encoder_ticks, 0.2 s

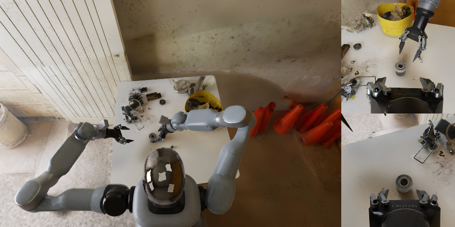R joints 56 68 -104 103 101 -22 -9, 450 78 90, 13 49 -86, 96 -27 -1, 72. L joints 114 1 -81 -111 -55 26 51, 413 229 184, 27 -66 -71, -93 -38 0, 85. Camera -161 -33 1328, 53 1 -84, -1 -100 -2
2688,2824,869,3215,3193,1798,1949,72,3341,2063,1127,781,1418,2342,2629,85

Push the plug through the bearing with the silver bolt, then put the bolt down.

2697,2796,833,3186,3069,1850,1810,70,3341,2063,1127,781,1418,2342,2629,86
